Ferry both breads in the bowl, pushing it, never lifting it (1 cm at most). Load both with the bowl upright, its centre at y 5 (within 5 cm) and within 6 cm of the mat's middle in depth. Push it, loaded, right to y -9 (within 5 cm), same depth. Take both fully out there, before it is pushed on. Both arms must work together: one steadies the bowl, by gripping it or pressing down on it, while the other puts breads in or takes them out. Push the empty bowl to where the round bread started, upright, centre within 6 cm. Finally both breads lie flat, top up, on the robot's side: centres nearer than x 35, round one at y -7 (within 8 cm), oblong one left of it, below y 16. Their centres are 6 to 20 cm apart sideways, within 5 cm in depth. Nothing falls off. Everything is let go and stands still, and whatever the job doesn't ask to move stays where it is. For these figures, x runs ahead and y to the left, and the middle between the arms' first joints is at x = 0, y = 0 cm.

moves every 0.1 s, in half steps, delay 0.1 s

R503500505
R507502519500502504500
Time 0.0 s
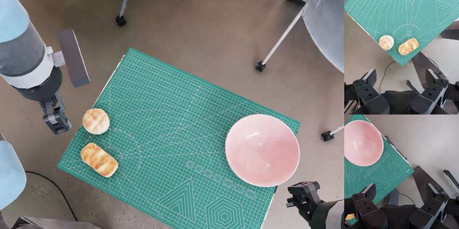C570 R559644251499600500536501407085 L448646308497600498536500407085

R514504540499504512500
R523510562498508519500
R528516584496510524500
R532528602495512527500
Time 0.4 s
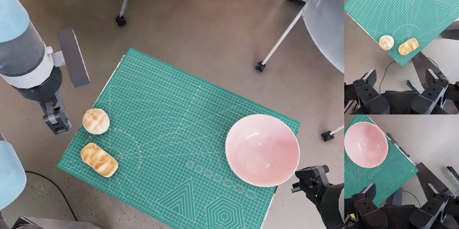C570 R562644259492600500533503406085 L448646308497600498536500407085

R536542618492512530500
R536558629491514533500
R533574637488516535500
R528590639486518535500
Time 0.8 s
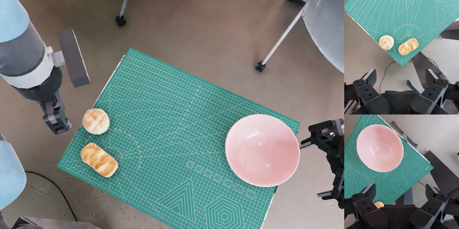C570 R570654284470595497523504403085 L448646308497600498536500407085

R522608640483520534500
R515622636483520534500
R509630626481518531500
R500634613480516529500
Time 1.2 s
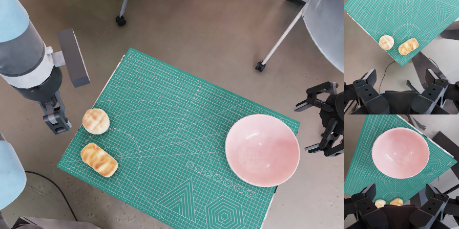C570 R573671306453588493512498401085 L448646308497600498536500407085

R491632599481516526500
R486624584482514524500
R484606565484512518500
R485582544487508515500
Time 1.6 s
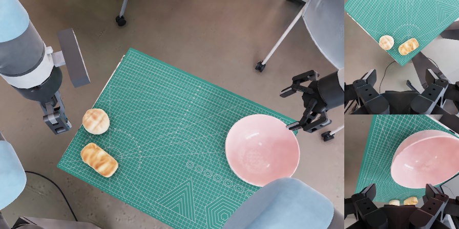C570 R573694324439578489503489401085 L448646308497600498536500407085

R488552526491506509500
R492524511495502504500
R494510501
R495504498
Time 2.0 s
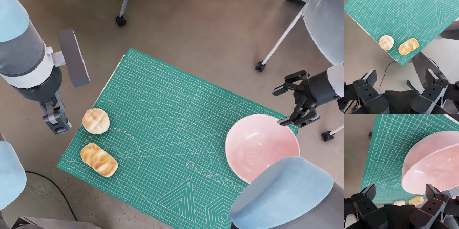C570 R572702329435575488500484401085 L448646308497600498536500407085

R497504499
R497504499
R496504497
R496502497
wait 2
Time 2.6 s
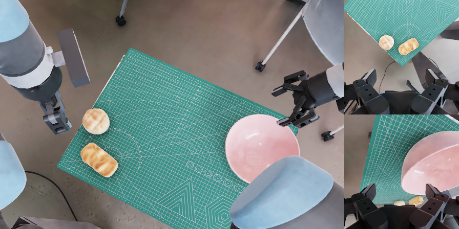C570 R571703328435575488500484401085 L448646308497600498536500407085

hold
L503506501500502500500
L509522505499508498500
L518546509496516497500
L525572515496526495500
L529594515495534494500
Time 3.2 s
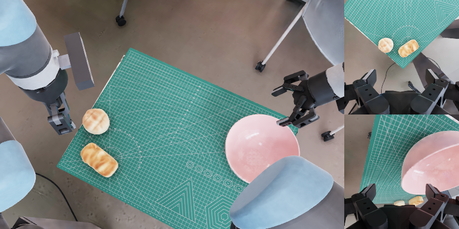C570 R571703328435575488501484401085 L450651309499600498530498405085

L528612513495540489500
L524626509495544489500
L515634504494548487500
L507638497494552487500
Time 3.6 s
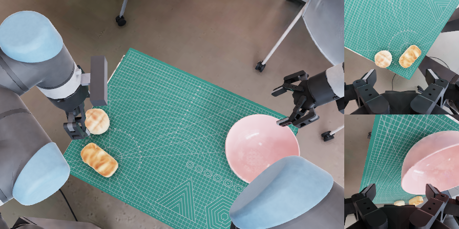C570 R571703328435575488501484401085 L455671311504600495505494400085

L499636489496552486500
L491630480498552486500
L483620473499550485500
L476608467499548485500
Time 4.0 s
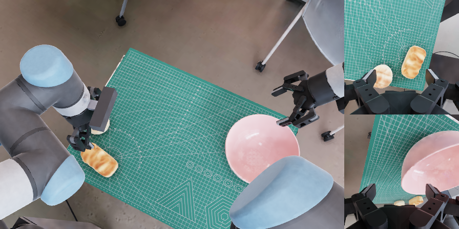C570 R571703328435575488501484401085 L454698309511599490467494406085

L474592464500544487500
L474576464501538488500
L476560467501532488500
L479542474500524491500
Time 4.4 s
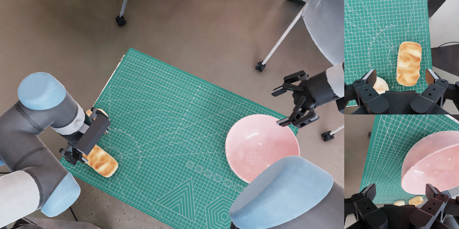C570 R571703328435575488501484401085 L451712303516598488447498416085

L485526483500514496500
L494512492
L498504496
hold
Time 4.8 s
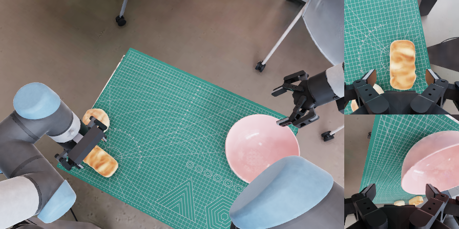C570 R571703328435575488501484401085 L448716301518598487440500420085

hold
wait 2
R494506496500500500460 L500510496500500500491
R489512492500500500460 L500518491500500500491
R484518490500500500460 L502526490500502500492
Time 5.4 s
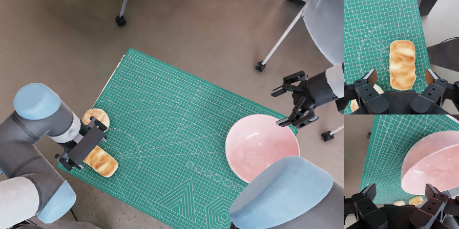C570 R570704327434574487501484401070 L449717300518598487440500420076

R483518492502500499460 L504526494
R480518496502500499471 L505528496
R481518498502500499483 L505528496
R482518500 L505530496
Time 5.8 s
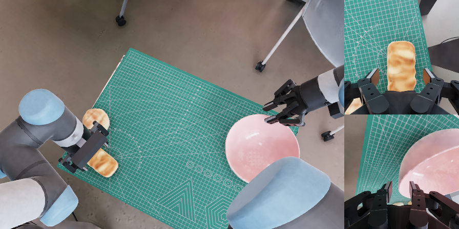C570 R567708326435574487501484401029 L449721299518598486439500421076

R482518500 L505530496
R482518500 L505528496
R482518500 L504526494
R486516498 L503524496
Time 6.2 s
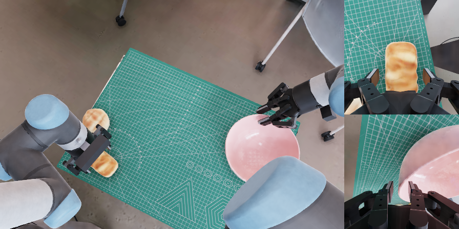C570 R564711326435575487501484401027 L450727298518597486439500421076

R487514500 L503520496
R491510500 L502514499
R494506501 L501510497
R498504501500502500473 L499504498500500500460
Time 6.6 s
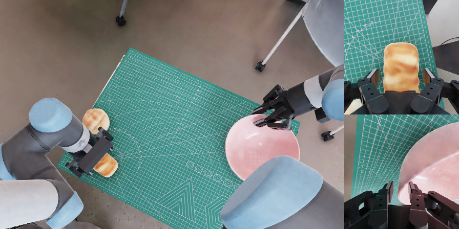C570 R562713325435575487501484401027 L451730298518597486439500421076

R500502500500502500473 L497500499500500500460
R501500502500502500473 L498496501500500500460
R501498502500500500488 L498494501500500500460
R497496504500500500493 L500484500500500500460
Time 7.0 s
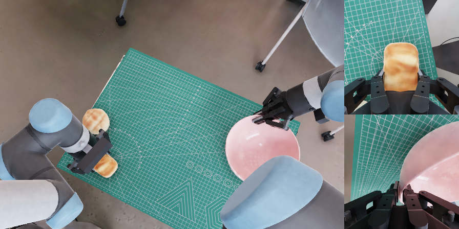C570 R561714325435575488501484401007 L451730298517598486439500421047

R491494504500500500493 L501474502500500500460
R485494505500500500493 L501466502500500500460
R486494504 L502474504
R489496505 L506474504502496499490
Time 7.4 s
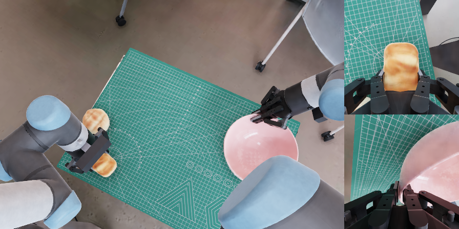C570 R560713326434574487501484401007 L450726298517598486439499421047

R489496505 L510474507504492498490
R487496506 L512466507505488497490
R486496504 L512468507506488499490
R486496504 L513468505506488499490
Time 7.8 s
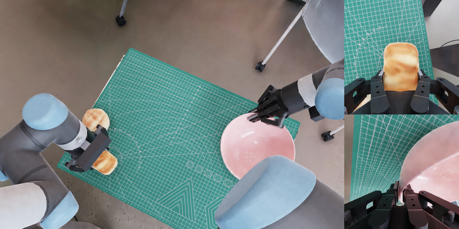C570 R558713326434574487501484401007 L452721298519598489443501418047

R486496504 L517472508506486499490
R487496506 L519474509506484499490
R487496506 L523476511506482499490
R485496505 L525476510506482499490
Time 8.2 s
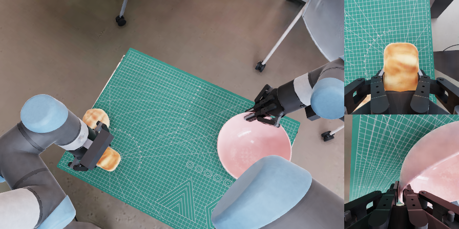C570 R555713327434574487501484401007 L455716299519598494451505413047

R486496504 L522478509506484499490
R486496504 L522480509506484499490
R487496506 L525480510506484499490
R487496506 L527480511508482498490
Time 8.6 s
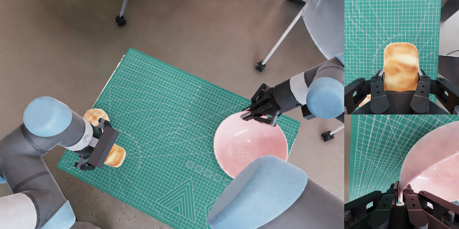C570 R553713328434574487501484401007 L459712301520598500460508409047

R487496506 L527480511508484498490
R488496503 L525482510506486499490
R486496504 L525480510506486499490
R486496504 L525480510506484499490
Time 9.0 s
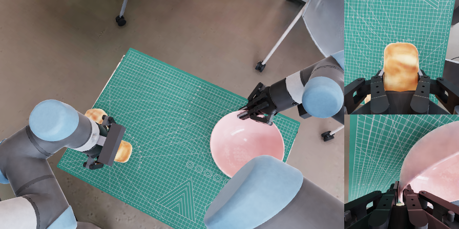C570 R551713328434574487501484401007 L463709303520598506470512405047

R486496507 L527478511508482498490
R486496507 L527480511506482499490
R487496506 L525480510506484499490
R486496504 L525482510506484499490
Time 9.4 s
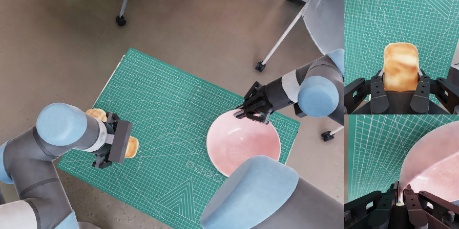C570 R548713329434574487501484401007 L467706305519597512480516403047

R486496504 L525480510508484498490
R486494504 L527480511508482498490
R487496506 L527478511506482499490
R489496505 L525482510506486499490
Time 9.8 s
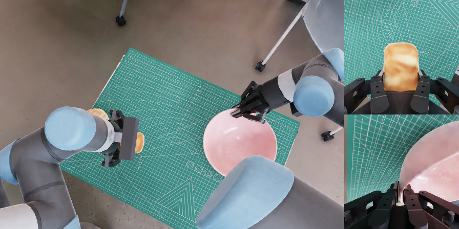C570 R546713330434574487501484401007 L472703307518597519492521403047

R481496507 L525482510506486499490
R475496507 L525482510506484499490
R478496506 L519484509504488498490
R479496508 L519486509504488498490
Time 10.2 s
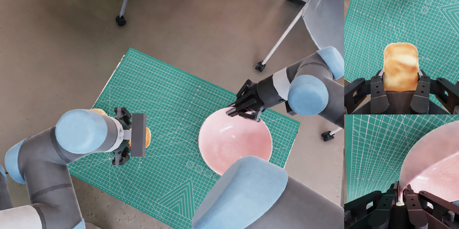C570 R542713331434574487501484401007 L476700308516596524501524403047

R476496509 L522488509506488499490
R468496511 L529486511508482498490
R467496509 L529488511508482498490
R467496509 L530488512506482499490
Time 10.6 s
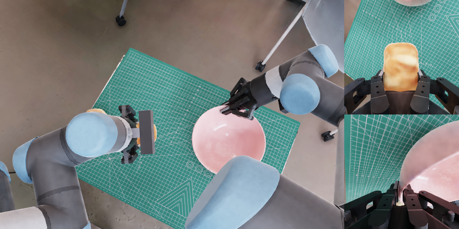C570 R538713332434574487501484401007 L480698310515595528508527404047

R468496511 L530490512506484499490
R468496511 L530492512506484499490
R469496510 L530494512506484499490
R468496511 L532494512506482499490
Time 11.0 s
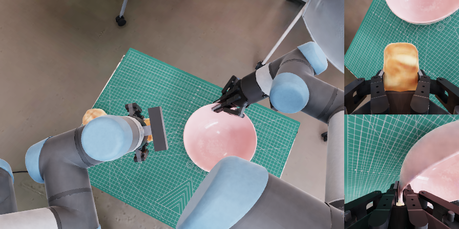C570 R532713334434574487501484401007 L485696312512593533519531407047

R468496511 L532496512506482499490
R468496511 L532496512506482499490
R469496510 L530498512507484501490
R479496508 L519498509504490500490
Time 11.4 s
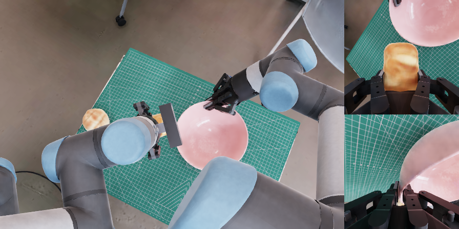C570 R527713335435574487501484401007 L491696314508592538529534411047

R480496505 L519500507504490500490
R480498505 L519498509504490498490
R478498506 L521500508504488500490
R481496507 L517498508504490500490
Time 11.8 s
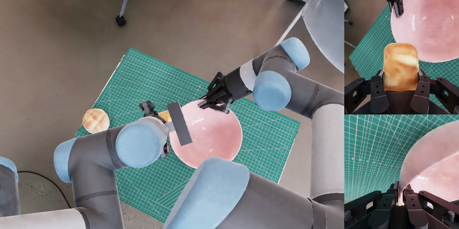C570 R523713336435575487501484401007 L494696315506591541535537414047

R481498507 L516500506504490500490
R481498507 L517498508504492498490
R485498505 L513500505502494499490
R486498504 L508498503
